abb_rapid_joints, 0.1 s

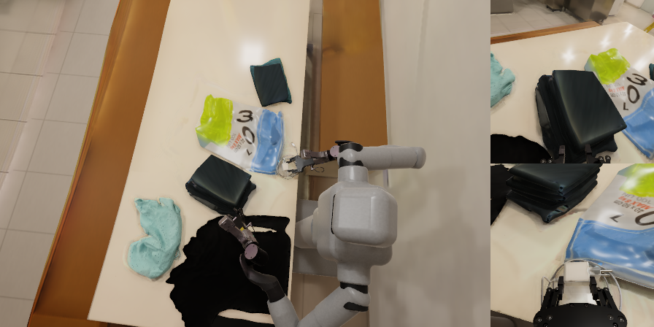R joints -73 11 20 -114 16 -14 22, 154 -315 59, 82 18 -54, 21 -98 -1, 40. L joints -36 40 57 -113 -83 41 25, 420 -26 201, 45 -64 -62, -65 -71 27, 32. Camera 356 110 1460, 2 -29 -96, -100 -9 0
T_ROB_R: MoveAbsJ [-73.2,11.1,19.8,-114.4,15.7,-14.3,22.0], vmax, fine, tool0;
T_ROB_R: g_MoveTo 40.0;
T_ROB_L: MoveAbsJ [-36.4,40.0,57.1,-113.0,-82.8,40.9,24.7], vmax, fine, tool0;
T_ROB_L: g_MoveTo 31.8;

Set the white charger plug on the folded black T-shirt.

T_ROB_R: MoveAbsJ [-76.5,11.4,22.4,-118.0,17.5,-13.4,22.8], vmax, fine, tool0;
T_ROB_R: g_MoveTo 0.0;
T_ROB_L: g_MoveTo 30.9;
